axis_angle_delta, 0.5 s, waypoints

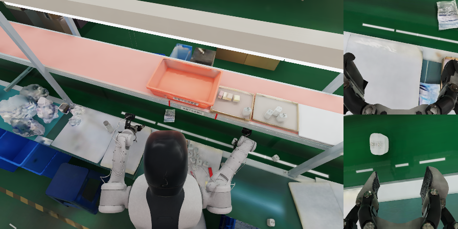R 432 -560 89, 38 -20 -90, -48 -88 0, 70. L 557 249 215, 80 -12 -58, -14 -99 1, 120. Camera -136 -43 1412, 54 1 -84, 0 -100 -2

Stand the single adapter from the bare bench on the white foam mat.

right position: -18.8 -4.7 0.2; rotation: 0.27 0.69 0.67 4.7; gripper: 7.0
